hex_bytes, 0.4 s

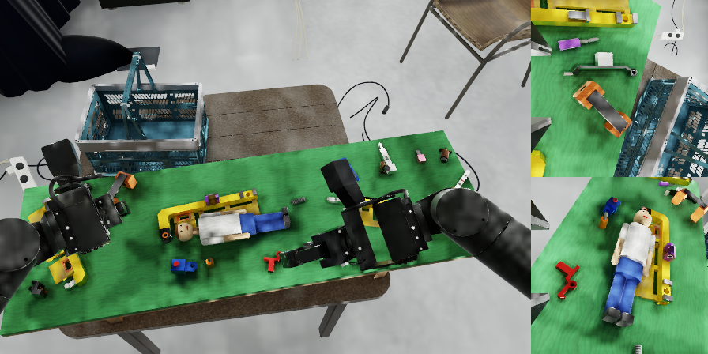R 59 708 296, -64 76 13, 70 51 50, 62. L -309 705 368, -21 87 45, 89 -2 46, 58. Camera 937, 0 84 55, 100 0 0

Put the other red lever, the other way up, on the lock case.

8537CB8C37F46B62296A08A25778838816FE75A743
